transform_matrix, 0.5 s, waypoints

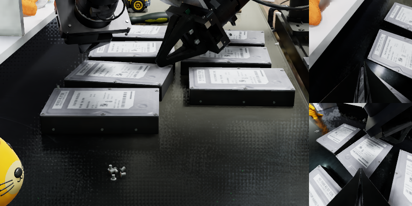R 265 75 38, 66 48 -57, 58 -81 -1, 0. L 392 49 50, 33 -61 -72, -89 -46 -1, 5. Camera 209 866 270, 8 -93 -36, -100 -9 0
right matrix: 0.470 0.583 0.662 0.265 0.329 -0.812 0.482 0.075 0.819 -0.009 -0.574 0.038; gripper: 0.000
left matrix: 0.323 -0.889 0.325 0.392 -0.646 -0.458 -0.611 0.049 0.692 -0.013 -0.722 0.050; gripper: 0.005

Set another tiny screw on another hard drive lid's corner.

right matrix: 0.481 0.586 0.652 0.263 0.346 -0.810 0.473 0.072 0.805 -0.002 -0.593 0.033
left matrix: 0.357 -0.878 0.318 0.385 -0.647 -0.478 -0.594 0.054 0.673 0.006 -0.739 0.039; gripper: 0.002
